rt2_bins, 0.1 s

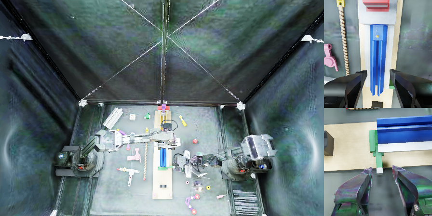R -23 -91 66, -2 71 -70, 100 1 -2, 29. L 68 -17 125, 1 9 -100, 4 -100 -9, 40. Camera -208 17 1216, 45 -1 -89, 2 -100 2

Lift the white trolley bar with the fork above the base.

0 128 128 128 128 128 128 128 128 128 128 128 128 128 86
